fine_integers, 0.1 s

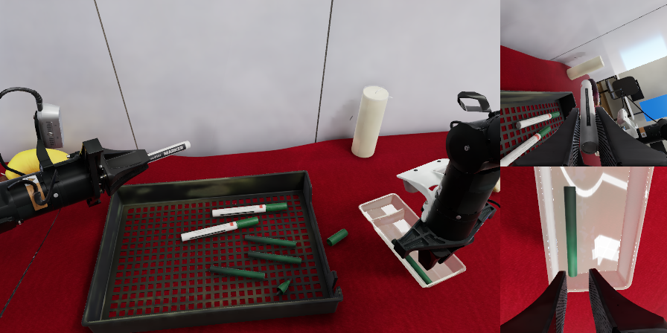R 299 -285 55, -2 -2 -100, 34 -94 1, 18. L 431 153 178, 53 -84 -15, -28 -34 90, 13. Camera -16 6 570, 73 -4 -69, -8 -100 -3
29866,-28479,5468,30841,5319,-384,1793,43066,15337,17815,17728,1196,7292,1264

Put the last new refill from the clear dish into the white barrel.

30006,-28332,5198,30988,5055,-383,1844,43054,15327,17833,17724,1196,7291,0
